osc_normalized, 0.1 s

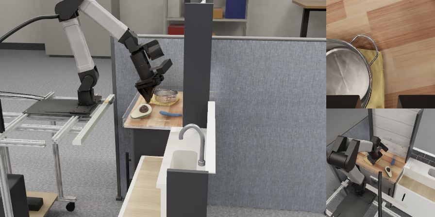R 233 58 20, 39 7 -92, -23 -96 -17, 8. Camera 474 -1363 513, -12 93 -35, 99 13 0

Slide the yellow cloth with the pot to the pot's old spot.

[-0.010, -0.048, -0.002, -0.002, 0.003, 0.014, 1.00]
